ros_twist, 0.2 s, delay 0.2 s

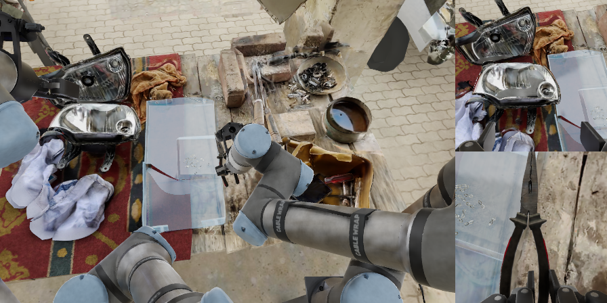R 387 -25 67, 24 10 -97, 36 -93 0, 18. L 377 363 429, 49 0 -87, -2 -100 -1, 88. Camera -38 17 923, 50 -2 -87, -1 -100 2

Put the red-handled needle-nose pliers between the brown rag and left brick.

right_twist: {linear: {x: 0.087, y: 0.069, z: 0.027}, angular: {x: -0.01, y: 0.00, z: -0.08}}
right_gripper: {position: 0.000}
left_twist: {linear: {x: 0.000, y: 0.000, z: 0.000}, angular: {x: 0.00, y: 0.00, z: 0.00}}
left_gripper: {position: 0.088}
